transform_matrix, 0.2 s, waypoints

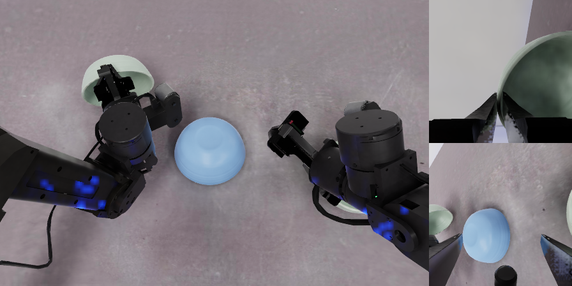R 347 -101 114, 64 40 -65, -24 -70 -67, 88. L 476 207 129, 91 41 0, 0 -1 -100, 5. Camera 79 4 604, 49 3 -87, 5 -100 0
right matrix: 0.726 -0.244 0.643 0.347 -0.589 -0.704 0.398 -0.101 0.356 -0.668 -0.654 0.114; gripper: 0.088
left matrix: 0.405 0.001 0.914 0.476 -0.914 -0.013 0.405 0.207 0.012 -1.000 -0.004 0.129; gripper: 0.005

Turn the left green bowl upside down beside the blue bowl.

right matrix: 0.727 -0.243 0.642 0.346 -0.588 -0.703 0.400 -0.101 0.355 -0.668 -0.654 0.115; gripper: 0.089
left matrix: 0.407 -0.034 0.913 0.468 -0.914 -0.004 0.407 0.201 -0.010 -0.999 -0.033 0.116; gripper: 0.017
